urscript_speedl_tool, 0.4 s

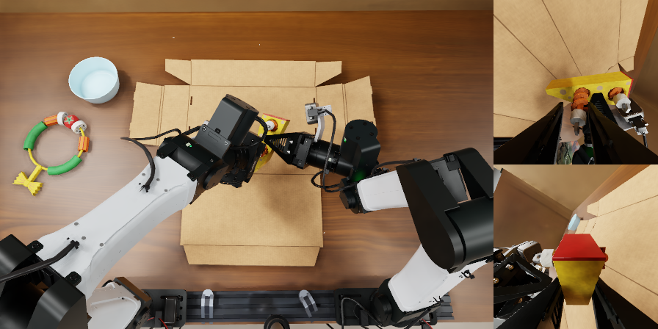R 56 680 272, -90 21 38, 36 85 39, 32. L 17 655 229, 41 85 32, 40 -49 77, 35. Camera 788, 0 95 30, 100 0 0

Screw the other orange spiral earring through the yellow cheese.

speedl(in_tool([0.003, 0.004, -0.001, -0.01, 0.01, 0.00]), a=5) # right
rq_move(201) # right
speedl(in_tool([-0.003, 0.001, -0.001, 0.00, 0.02, 0.03]), a=5) # left
rq_move(156) # left
